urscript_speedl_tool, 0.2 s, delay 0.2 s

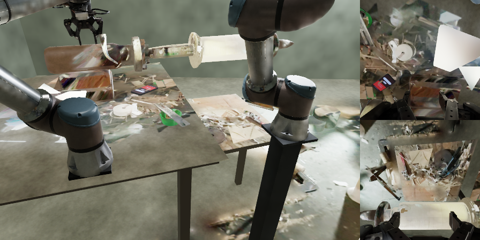R 423 135 1253, -11 86 49, -97 1 -23, 88. L -377 224 1030, -10 93 35, -95 1 -32, 55. Camera 876, 0 50 87, 100 0 0

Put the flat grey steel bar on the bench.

speedl(in_tool([0.000, 0.000, 0.000, 0.00, 0.00, 0.00]), a=5) # right
rq_move(0) # right
speedl(in_tool([0.126, -0.201, 0.149, -0.04, 0.27, -0.17]), a=5) # left
rq_move(91) # left
